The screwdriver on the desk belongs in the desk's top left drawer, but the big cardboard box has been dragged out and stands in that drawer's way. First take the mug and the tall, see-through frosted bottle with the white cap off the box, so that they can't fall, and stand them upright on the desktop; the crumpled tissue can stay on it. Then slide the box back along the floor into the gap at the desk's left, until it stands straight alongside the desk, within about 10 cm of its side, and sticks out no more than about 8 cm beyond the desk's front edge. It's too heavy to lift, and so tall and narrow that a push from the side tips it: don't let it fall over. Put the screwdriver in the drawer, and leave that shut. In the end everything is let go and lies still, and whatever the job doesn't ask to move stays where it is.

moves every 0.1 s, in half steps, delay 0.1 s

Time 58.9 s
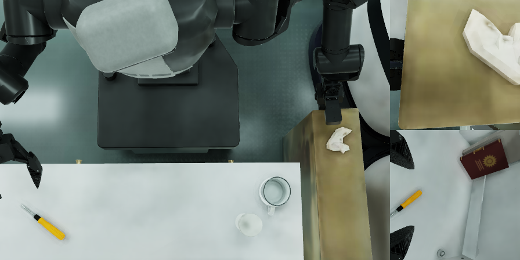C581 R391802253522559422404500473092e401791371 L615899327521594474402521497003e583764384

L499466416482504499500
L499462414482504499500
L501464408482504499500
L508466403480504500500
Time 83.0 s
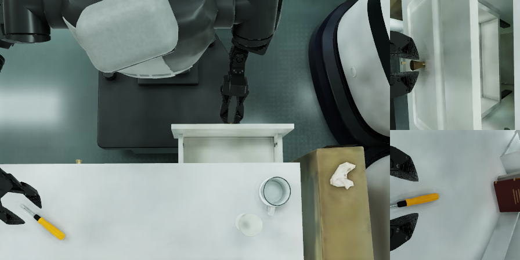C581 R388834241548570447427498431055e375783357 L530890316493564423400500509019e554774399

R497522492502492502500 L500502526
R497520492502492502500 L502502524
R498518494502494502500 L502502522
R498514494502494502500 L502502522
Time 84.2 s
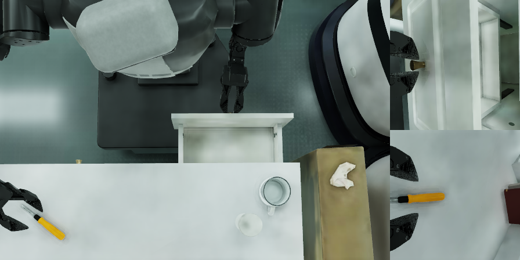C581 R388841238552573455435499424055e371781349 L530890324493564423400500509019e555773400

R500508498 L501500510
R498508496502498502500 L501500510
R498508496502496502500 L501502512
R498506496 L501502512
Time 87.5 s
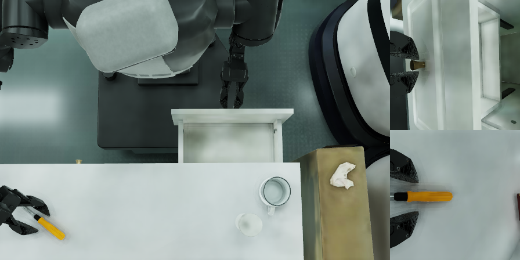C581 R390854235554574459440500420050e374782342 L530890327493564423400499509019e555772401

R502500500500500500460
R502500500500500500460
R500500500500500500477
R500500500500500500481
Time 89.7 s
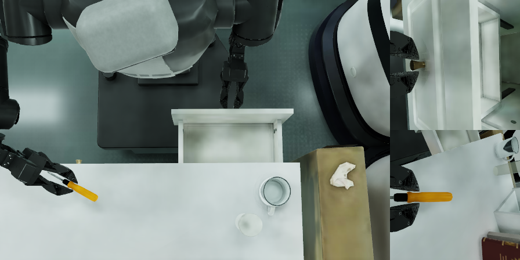C581 R419827263564569466453500412019e374780369 L530890327493564423400499509019e555772401

R520488521500496498490
R515490517
R513490515
R513492513
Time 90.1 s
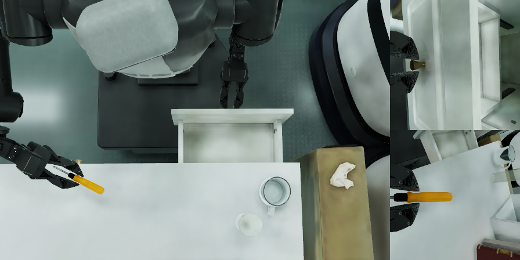C581 R423825267565568467455500411019e375779372 L530890327493564423400499509019e555772401

R509494509498498500490
R507496508
R506496506
R506496506
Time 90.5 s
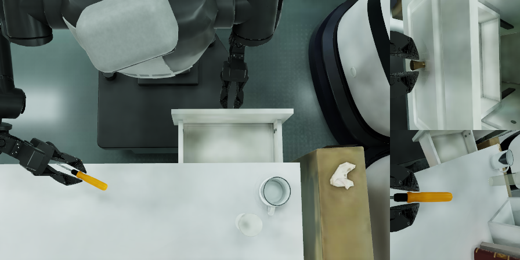C581 R425824268566568467456500410019e375779373 L530890327493564423400499509019e555772401

R507496508
R507496508
R502498504
hold
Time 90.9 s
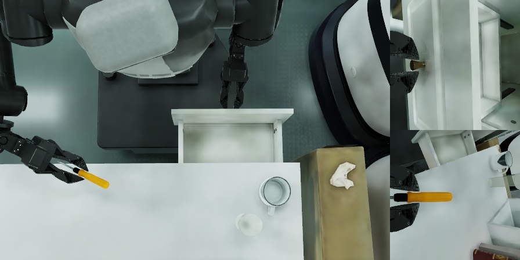C581 R426823269566568467456500410019e376779374 L530890327493564423400499509019e555772401

hold
hold
R506508500500498498490e504504498
R528528504502496498490e516512497
R561558513508496495490e534524495
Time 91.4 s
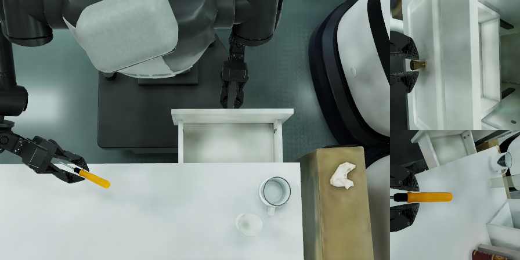C581 R428825270566568468457500410019e378781374 L530890327493564423400499509019e555772401

R602578526509492493490e552534494
R639590537509486493490e565540491
R674586548508478493490e577540486
R701574560506472494490e583540481
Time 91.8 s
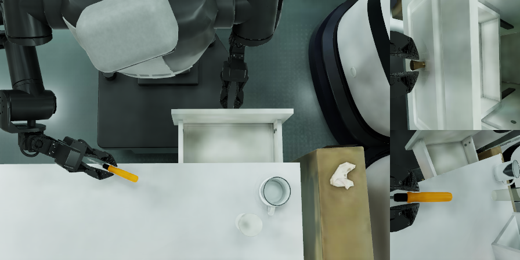C581 R453842276570568478465506407019e389787372 L530890327493564423400499509019e555772401

R716554571502468494490e585534481
R715534577496464494490e583528481
R701514578492464495490e577520482
R672500573492468495490e565514483
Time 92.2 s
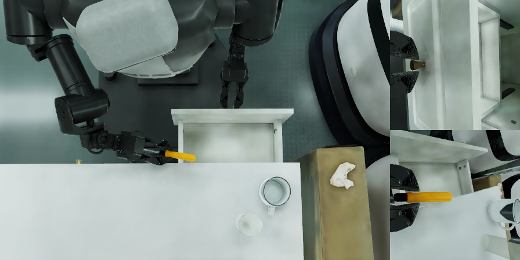C581 R493850290575565492487504401019e404792369 L530890327493564423400499509019e555772401

R631492560492474497490e549510486
R579494538494482498490e529506490
R533498517498492500490e512502495
R506502504
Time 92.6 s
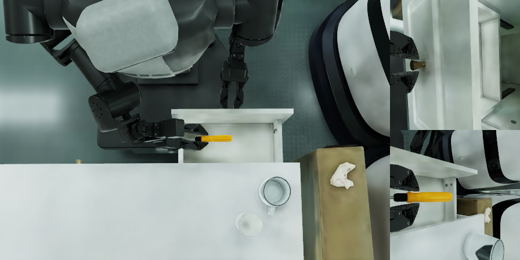C581 R511849298577564499499500400019e412794367 L530890327493564423400499509019e555772401

hold
hold
hold
R504504502e500500498
R519516507500498498490e501502490
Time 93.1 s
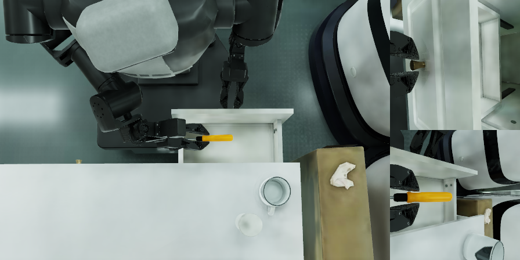C581 R512849298577564500500500400019e413794366 L530890327493564423400499509019e555772401

R537534511502498496490e504506478
R549552516504496498490e509508465
R556566520504496500490e512508455
R556578522e514508447
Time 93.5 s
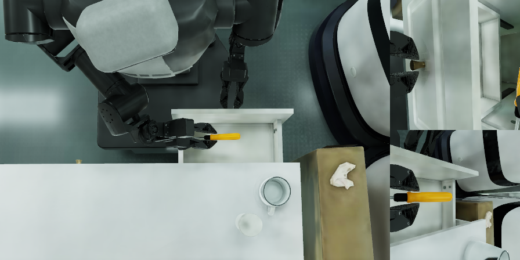C581 R521858300578562501501501400019e414795360 L530890327493564423400499509019e555772401

R546592522504496502490e514506443
R530602520504498506490e515504439
R513606507501502510490e515502439
R492608501499504514490e513500441
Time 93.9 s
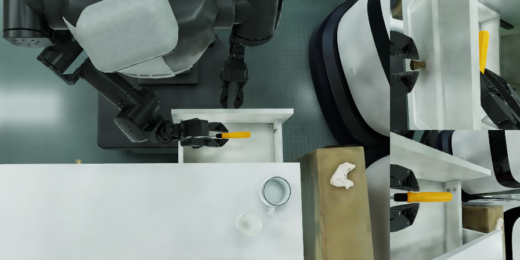C581 R528877304577564502500503400019e417796349 L530890327493564423400499509019e555772401

R475604490499506516490e512498445
R464592481497508516490e510496451
R460578475495508514490e509496459
R464558477495506510490e506496469
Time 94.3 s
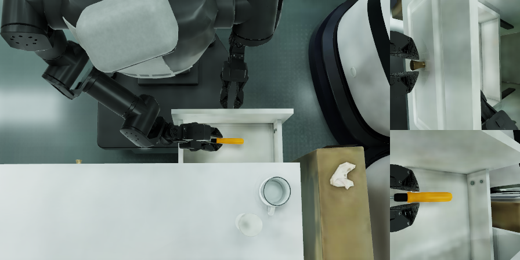C581 R522896301569572497494501400019e419796340 L530890327493564423400499509019e555772401

R475534484497504508490e505498482
R489514493e501498492
hold
hold
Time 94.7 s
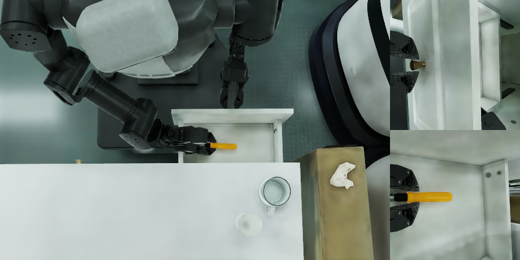C581 R519901299567574495493499400019e420795337 L530890327493564423400499509019e555772401

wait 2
R500504500
R500508500
R500508500
R500508500
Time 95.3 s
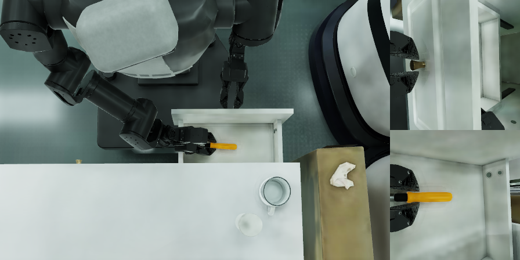C581 R519902299567574495493499400019e420795336 L530890327493564423400499509019e555772401

R500508500e503496482
R498508500e500496480
R496510498
R496512500
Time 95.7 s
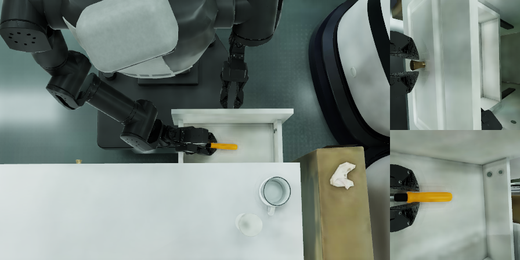C581 R519903298567574494492499400019e421795334 L530890327493564423400499509019e555772401

R498510500
R494514502
R500500500500500500490
R500500500
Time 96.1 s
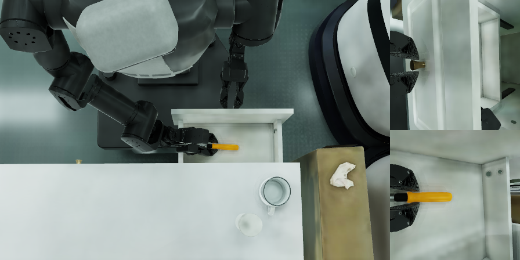C581 R521903298568573494493499400019e423794333 L530890327493564423400499509019e555772401

hold
hold
hold
R498502502500500500523
R498502502500500500523
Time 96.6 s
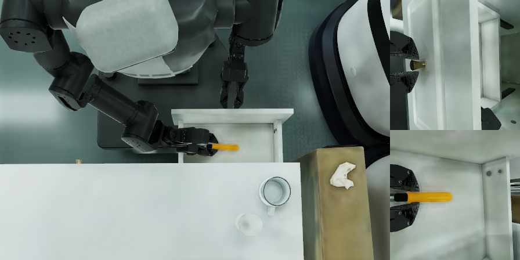C581 R521903298568573494493499400020e423794333 L530890327493564423400499509019e555772401

R498502500500500500520
R500500500500500500509
hold
hold
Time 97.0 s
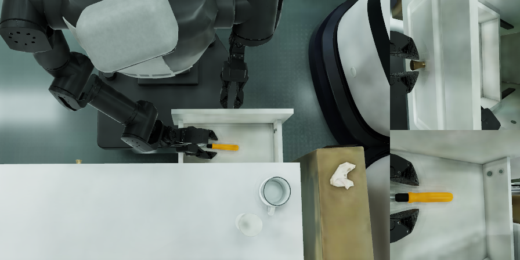C581 R520903298568573494493499400041e421795334 L530890327493564423400499509019e555772401

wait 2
R488474501
R474448500
R456420499
R448404500
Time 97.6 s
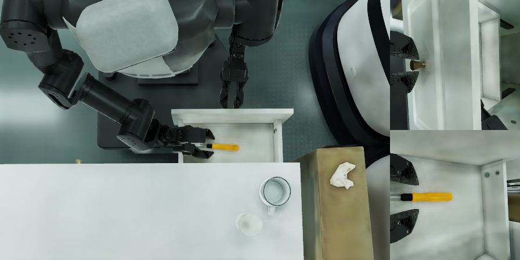C581 R515895298567574494493499400041e411794336 L530890327493564423400499509019e555772401

R442398503499500492500
R438400505499500490500e393476516
R428410504499500492500e395468514
R428408504499500492500
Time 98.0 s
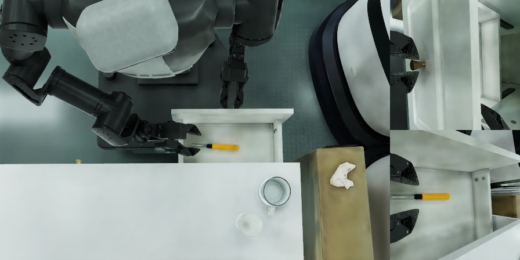C581 R502875299571571494493499400041e390790341 L530890327493564423400499509019e555772401

R428412506499500492500
R428414504499500492500
R442430503
R456446501500500496500
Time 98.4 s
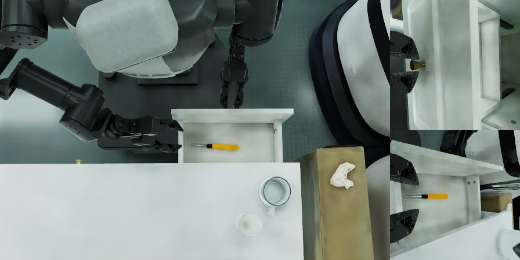C581 R489859300574567494492499400041e374783344 L530890327493564423400499509019e555772401

R478472504
R490492501
hold
hold
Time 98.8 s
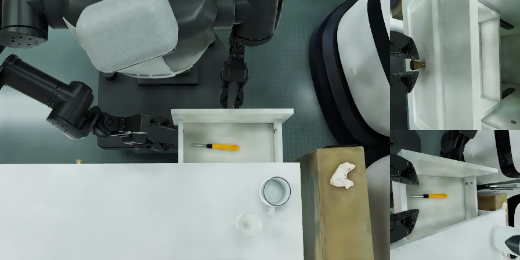C581 R486855300575566494493500400041e370780345 L530890327493564423400499509019e555772400

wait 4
L501500488
L500500476
L501500466
L501500462
